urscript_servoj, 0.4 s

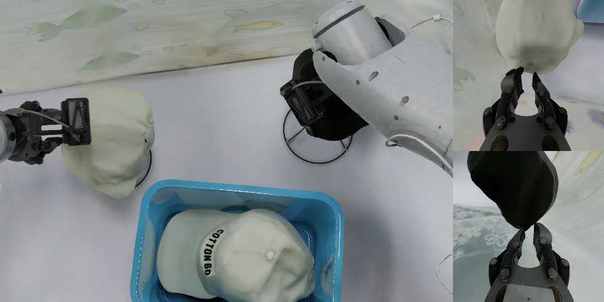R joints 45 -82 -62 -71 -27 -52 25, 579 -219 294, 30 -24 -92, 89 41 18, 17. L joints -38 -54 66 -76 38 -35 14, 545 270 232, 28 -39 -88, -94 6 -33, 16. Camera 193 41 1269, 26 -4 -96, -14 -99 0
servoj([0.7767, -1.4304, -1.0875, -1.2306, -0.4777, -0.9159, 0.4355]) # right
rq_move(219) # right
servoj([-0.6712, -0.9430, 1.1488, -1.3218, 0.6718, -0.6196, 0.2514]) # left
rq_move(221) # left

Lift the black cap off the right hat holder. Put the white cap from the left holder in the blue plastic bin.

rq_move(255) # right
servoj([-0.6864, -0.9479, 1.1527, -1.3134, 0.6851, -0.6495, 0.2553]) # left
rq_move(255) # left
